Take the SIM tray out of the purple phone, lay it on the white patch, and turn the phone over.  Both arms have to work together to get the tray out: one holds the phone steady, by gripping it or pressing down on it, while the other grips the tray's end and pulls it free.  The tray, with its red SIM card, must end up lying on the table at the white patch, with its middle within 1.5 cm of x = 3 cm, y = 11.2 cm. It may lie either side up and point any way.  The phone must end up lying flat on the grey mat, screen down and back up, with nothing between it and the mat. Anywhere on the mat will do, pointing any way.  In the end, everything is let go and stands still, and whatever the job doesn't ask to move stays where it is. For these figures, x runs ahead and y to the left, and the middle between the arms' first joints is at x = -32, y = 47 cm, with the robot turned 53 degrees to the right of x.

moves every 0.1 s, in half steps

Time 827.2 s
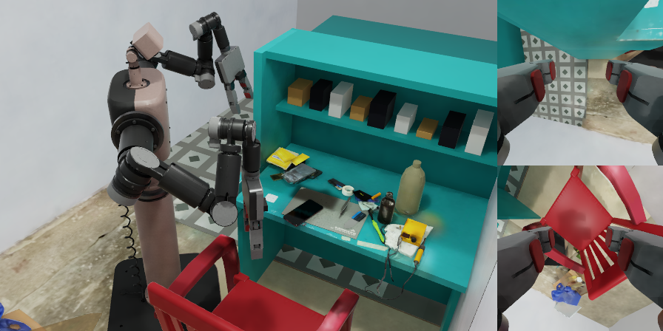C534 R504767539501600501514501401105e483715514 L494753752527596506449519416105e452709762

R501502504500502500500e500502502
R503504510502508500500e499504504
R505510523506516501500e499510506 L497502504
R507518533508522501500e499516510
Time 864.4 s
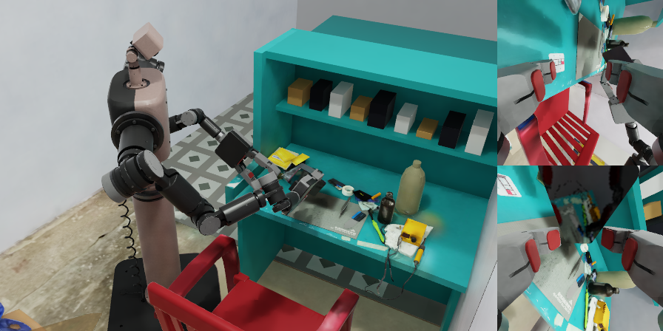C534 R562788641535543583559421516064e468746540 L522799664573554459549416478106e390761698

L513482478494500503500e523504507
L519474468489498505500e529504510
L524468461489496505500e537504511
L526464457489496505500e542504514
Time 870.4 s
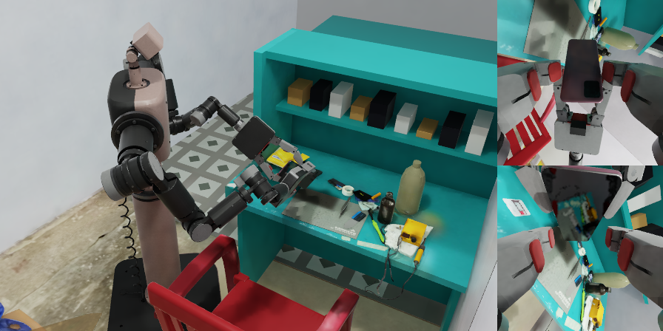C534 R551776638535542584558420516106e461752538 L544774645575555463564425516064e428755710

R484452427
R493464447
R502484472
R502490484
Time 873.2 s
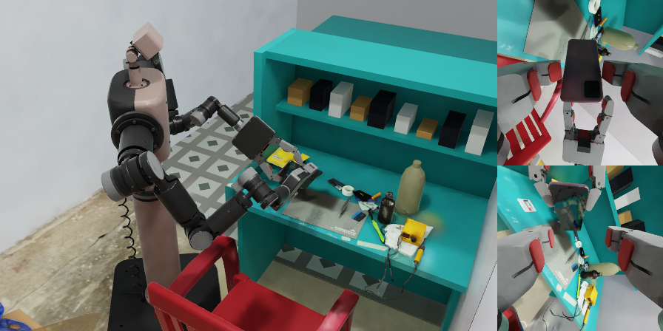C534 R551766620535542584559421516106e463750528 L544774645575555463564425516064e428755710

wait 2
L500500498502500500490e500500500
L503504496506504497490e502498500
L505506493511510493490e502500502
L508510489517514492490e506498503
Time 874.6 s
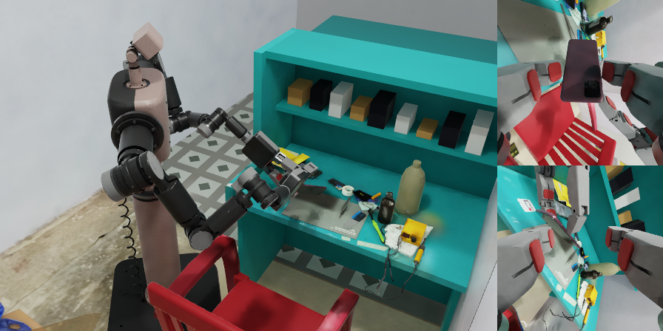C534 R551766620535542584559421516106e463750528 L549786637572557461531423444064e433752713

L517542494545536480490e515490508
L516544498545534482490e517488508
L518544502543534482490e517488510
L519542507543534482490e517490510
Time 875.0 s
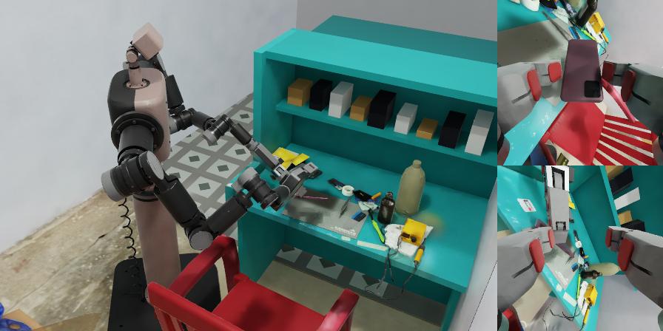C534 R551766620535542584559421516106e463750528 L553796636570560461501444417064e437750715

L517544510541532481490e515488510
L516542512539532483490e515490510
L516542516538530485490e515488508
L518536519534528485490e513488506
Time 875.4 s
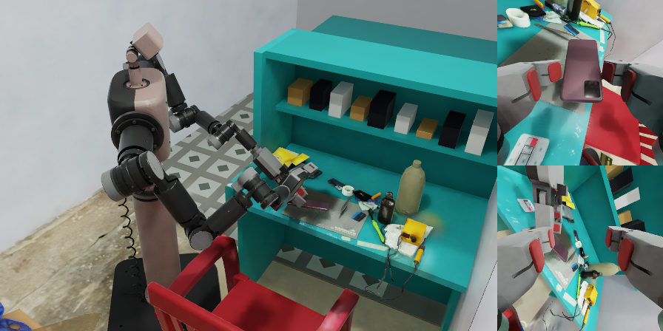C534 R551766620535542584559421516106e463750528 L556805639569562463475472407064e440748717

L515534520532526486490e511490508
L513530522530522490490e511490506
L513526520525520491490e511490506
L512520516519516491490e509492505
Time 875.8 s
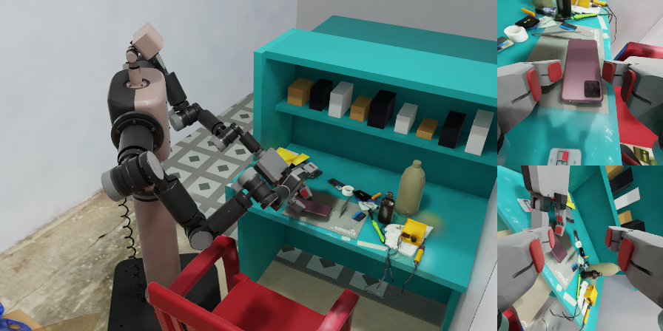C534 R551766620535542584559421516106e463750528 L558811642568564464459492409064e442746719

L510516516517512492490e505494505
L506514513513510496490e506496503
L503506506506506497490e504498501
L501502504e502498500
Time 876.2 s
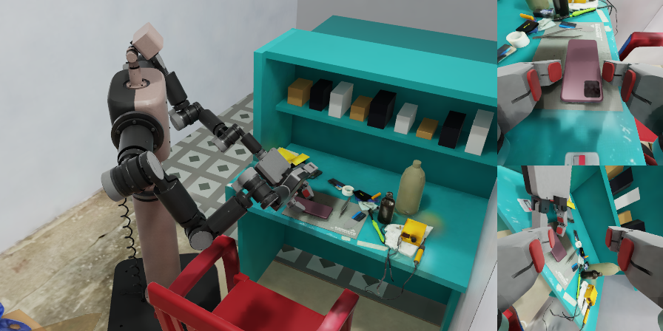C534 R551766620535542584559421516106e463750528 L560814645568564465452502412064e442746720

hold
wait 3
L500502500
L500504500
L500504500
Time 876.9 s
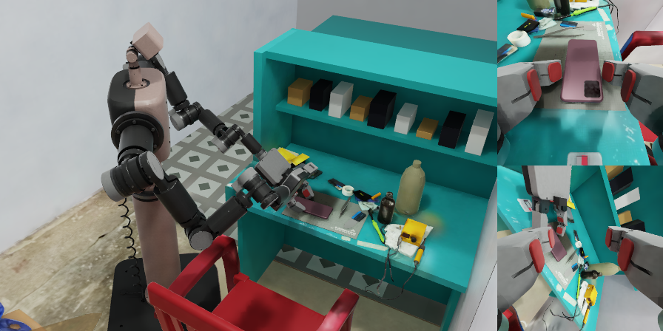C534 R551766620535542584559421516106e463750528 L560814646568564465452503412064e442746720

L500506500e490506484
L500504500e490506482
L498504498
L500506500
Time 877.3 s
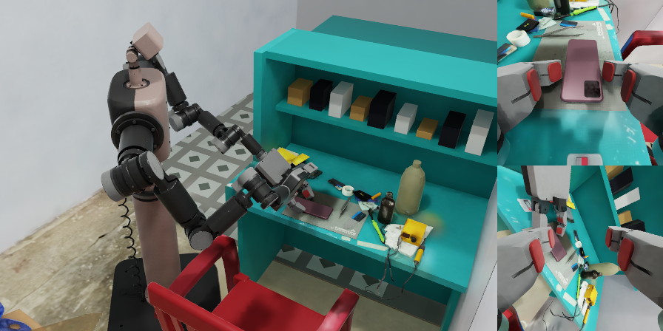C534 R551766620535542584559421516106e463750528 L560815646568564465452503412064e441747718

L500506500
L500504500
L500504500
L500504500
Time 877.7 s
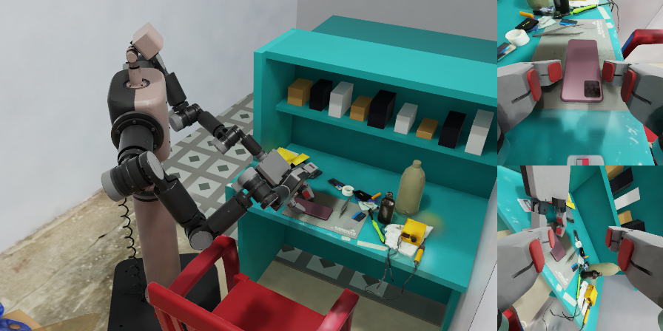C534 R551766620535542584559421516106e463750528 L560816646568564465452504412064e441747718

L500504500
L500506500
L500506500
L500504500
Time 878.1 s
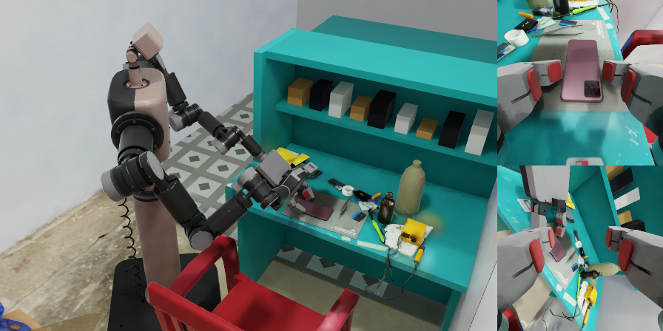C534 R551766620535542584559421516106e463750528 L560816645568564465452503412064e441747717

L500500500
hold
hold
hold
L500498500500500500509
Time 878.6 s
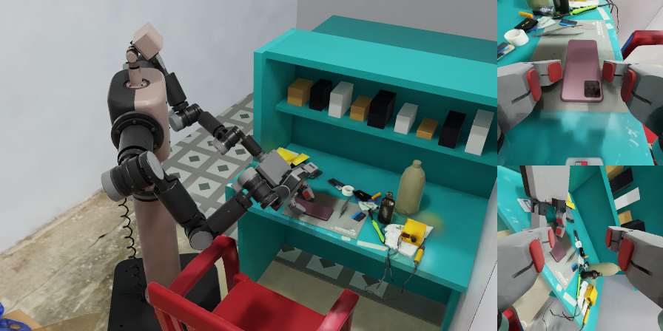C534 R551766620535542584559421516106e463750528 L560816645568564465452503412064e441747717

L500494500
L500492500500500500514
L500492500500500500511
L500490500500500500524
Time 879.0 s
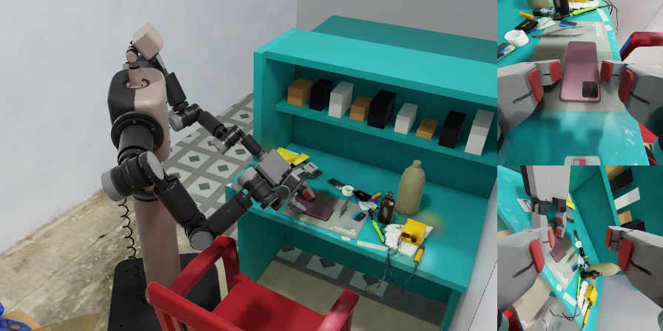C534 R551766620535542584559421516106e463750528 L560815645568564465452502412072e441747718

L500486500500500500513
L500482500500500500523
L502478500500500500519
L484462510500500500515
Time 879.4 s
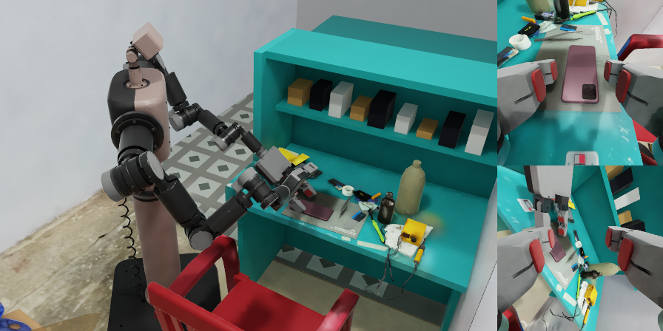C534 R551766620535542584559421516106e463750528 L560810646568564465452502412102e441747719

L465448519500500500508e473528518
L446438527e463538521
L437426534
L433426535
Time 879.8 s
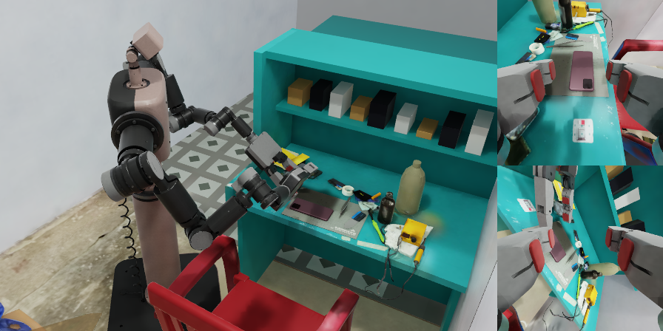C534 R551766620535542584559421516106e463750528 L549795652568564465453503412106e436753723

L433428535
L463460521e477516495
L492490503e484510484
hold
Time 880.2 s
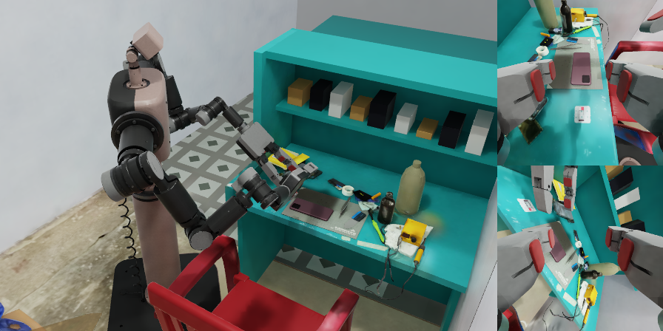C534 R551766620535542584559421516106e463750528 L542788655568564464451503413106e432755724

hold
hold
hold
hold
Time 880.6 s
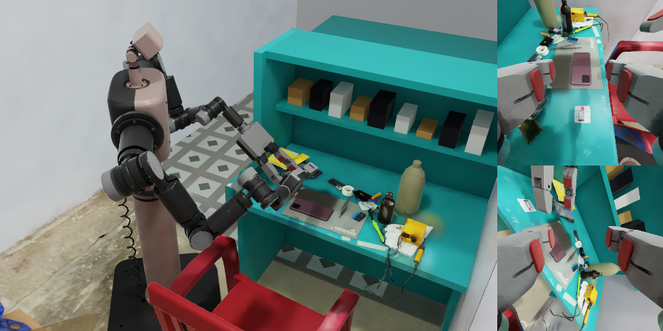C534 R551766620535542584559421516106e463750528 L542788655568564464451503413106e432755724

hold
hold
hold
hold
